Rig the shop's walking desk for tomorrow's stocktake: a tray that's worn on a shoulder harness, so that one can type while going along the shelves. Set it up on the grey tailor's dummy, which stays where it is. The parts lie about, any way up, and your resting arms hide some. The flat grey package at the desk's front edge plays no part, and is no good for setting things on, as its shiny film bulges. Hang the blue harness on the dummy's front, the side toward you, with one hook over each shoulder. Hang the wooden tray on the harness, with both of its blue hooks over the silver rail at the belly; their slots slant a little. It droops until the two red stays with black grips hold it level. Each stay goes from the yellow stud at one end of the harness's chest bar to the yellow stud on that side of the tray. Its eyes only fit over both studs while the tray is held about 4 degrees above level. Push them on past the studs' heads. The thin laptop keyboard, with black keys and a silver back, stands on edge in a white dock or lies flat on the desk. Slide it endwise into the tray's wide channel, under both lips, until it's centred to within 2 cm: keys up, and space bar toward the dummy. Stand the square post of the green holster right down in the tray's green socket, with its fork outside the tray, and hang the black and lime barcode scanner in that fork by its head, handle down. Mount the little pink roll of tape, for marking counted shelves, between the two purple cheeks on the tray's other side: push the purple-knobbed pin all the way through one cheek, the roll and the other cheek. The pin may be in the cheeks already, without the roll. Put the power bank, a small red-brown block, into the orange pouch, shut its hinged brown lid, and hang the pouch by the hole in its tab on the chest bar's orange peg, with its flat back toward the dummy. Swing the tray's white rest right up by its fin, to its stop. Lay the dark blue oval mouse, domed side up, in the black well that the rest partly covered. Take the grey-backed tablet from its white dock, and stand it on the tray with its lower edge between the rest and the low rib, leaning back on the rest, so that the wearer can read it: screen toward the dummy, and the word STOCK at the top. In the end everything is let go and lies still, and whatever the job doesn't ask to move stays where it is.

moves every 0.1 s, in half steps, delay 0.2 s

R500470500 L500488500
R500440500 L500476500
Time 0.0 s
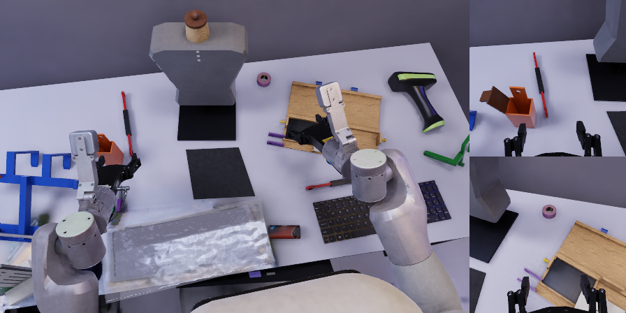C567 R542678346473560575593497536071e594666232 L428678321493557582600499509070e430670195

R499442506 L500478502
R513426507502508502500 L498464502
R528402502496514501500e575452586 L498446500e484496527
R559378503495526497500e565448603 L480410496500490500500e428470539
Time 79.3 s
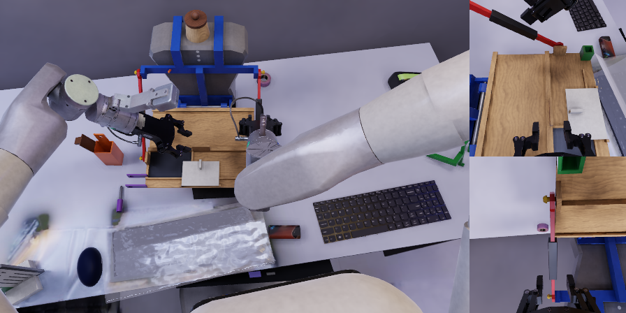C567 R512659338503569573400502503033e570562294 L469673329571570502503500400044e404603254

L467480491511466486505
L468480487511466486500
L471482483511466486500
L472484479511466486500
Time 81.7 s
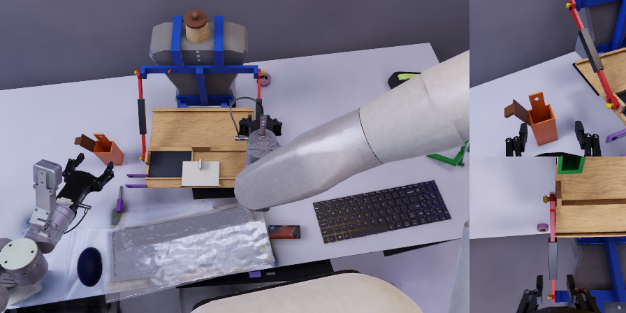C567 R512659338503569573400502503033e570562294 L413679320519534592597509477067e384608200

L503550505503488495500e504538528
L506542511504490493500
L510538512504492493500
L506526511503494495500
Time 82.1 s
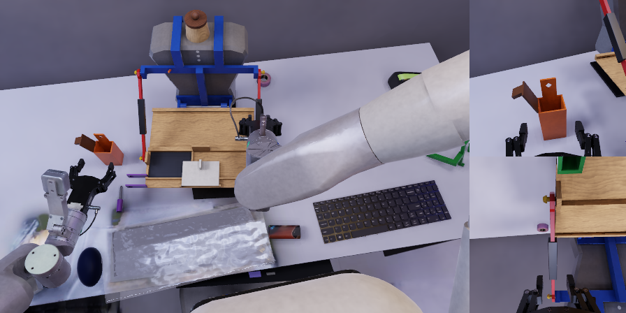C567 R512659338503569573400502503033e570562294 L411689322507530595599505491067e385614206

L505524507501496496500
L503518507503496497500
L503516505
L501514504500496498500
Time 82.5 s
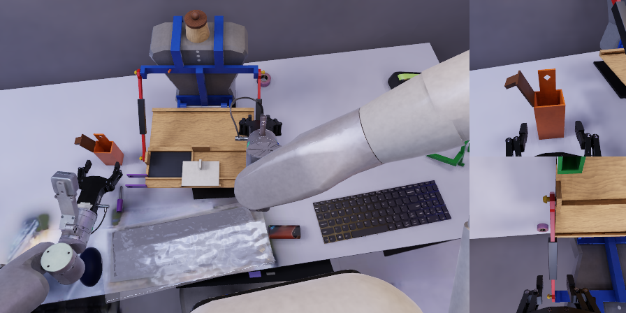C567 R512659338503569573400502503033e570562294 L412694324505528596600502495067e386618212

L499512506502496498500
L503512507503496497500
L501510504
L502504502
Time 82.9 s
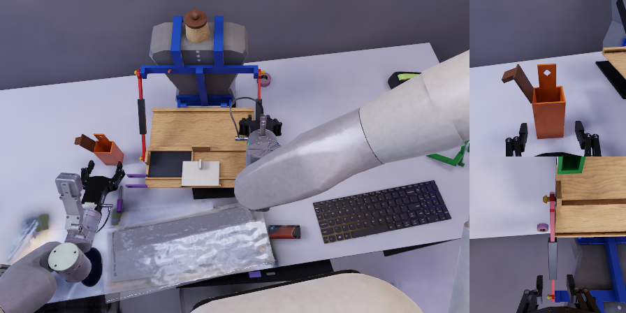C567 R512659338503569573400502503033e570562293 L413697325503526596600500497067e387621214

hold
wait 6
L499504516
L497510532
L500510537
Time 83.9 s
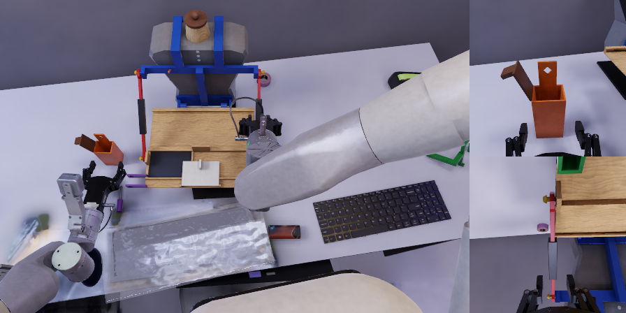C567 R512659338503569573400502503033e570562293 L413698326502526597600499498067e388622216

L501506533
L501506531
L501506531
L502502519500500500460
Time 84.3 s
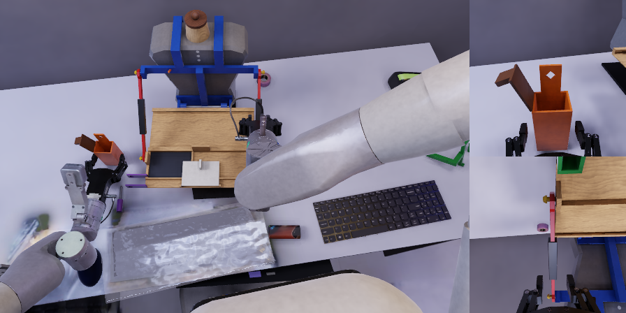C567 R512659338503569573400502503033e570562293 L412700332502526597600499498067e389625220

L503500507500500500460
L500500500500500502460
L500500500500502502460
L502500500500502500460
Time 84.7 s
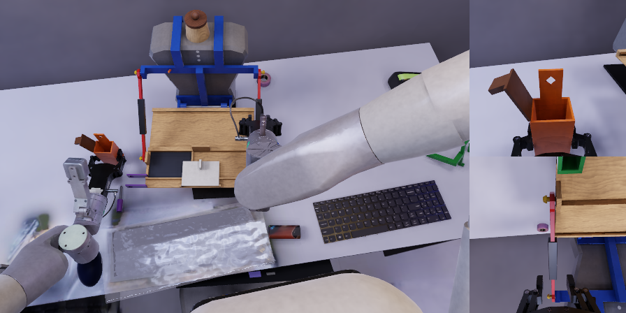C567 R512659338503569573400502503033e570562293 L412701335502526597600499498046e390626222

L500500500500500500460
L498486500
L500472500
L498462502
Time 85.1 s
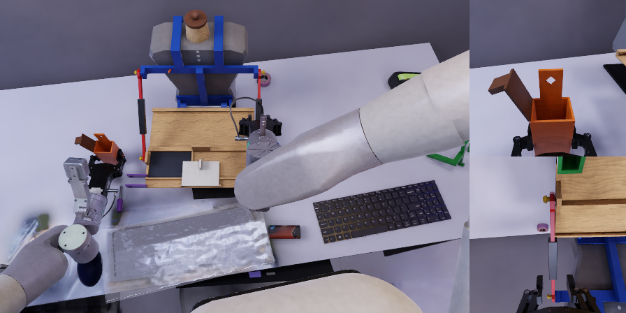C567 R512659338503569573400502503033e570562293 L413701335502526597600499498046e390625222

L498460502
L498474502
L498488502
hold
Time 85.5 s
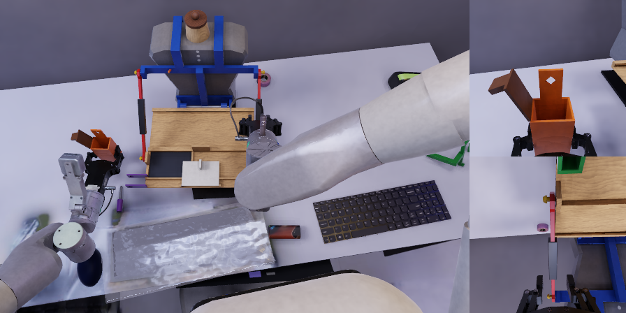C567 R512659338503569573400502503033e570562293 L413695335502526597600499498046e388622220

hold
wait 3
R499506496496496499523
R498510491495490497523
R498516483491482494514
